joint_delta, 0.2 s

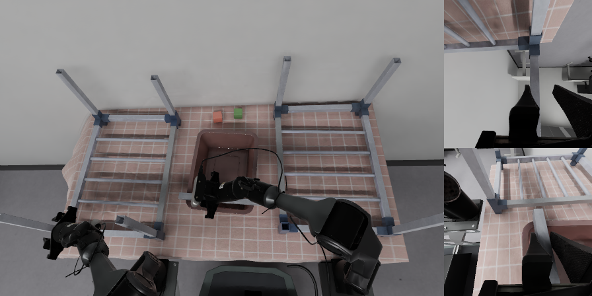R joints 55 112 -71 61 23 -79, 219 153 110, 8 72 -69, 99 -10 0, 30. L joints 56 63 -23 93 22 71, 111 583 171, 16 85 -51, -98 18 0, 49. Camera 5 -2 941, 42 9 -90, 0 -100 -9

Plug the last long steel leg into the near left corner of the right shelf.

R500510491494502499470 L500500500500500500501
